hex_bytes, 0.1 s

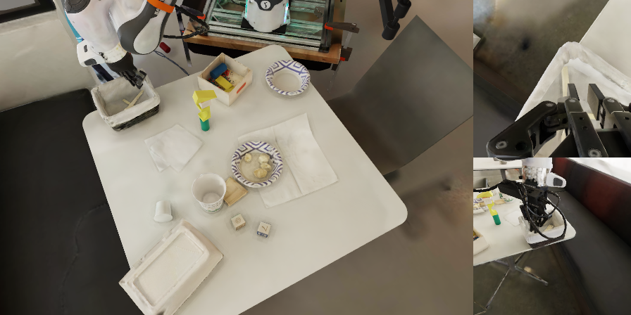R -321 811 680, 8 99 14, 87 0 -49, 18. Camera 890, 0 89 45, 100 0 0

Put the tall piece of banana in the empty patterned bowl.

7FC8047F8800800800C88
